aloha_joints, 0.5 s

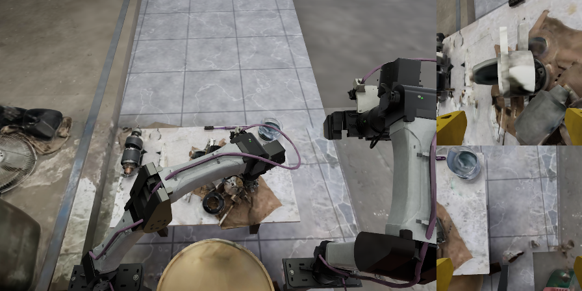R joints -14 78 98 -82 -6 -11, 279 -362 313, 47 -2 -88, -3 -100 0, 94. L joints -63 135 128 -86 -45 -51, 307 -36 149, 61 35 -71, -6 -87 -49, 76. Camera -122 -24 846, 57 0 -82, -3 -100 -2
[-1.097, 2.360, 2.235, -1.501, -0.783, -0.883, 0.81, -0.239, 1.360, 1.706, -1.438, -0.099, -0.190, 1.00]

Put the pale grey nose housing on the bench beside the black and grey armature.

[-1.097, 2.374, 2.248, -1.517, -0.788, -0.885, 0.80, -0.239, 1.360, 1.706, -1.438, -0.099, -0.190, 1.00]
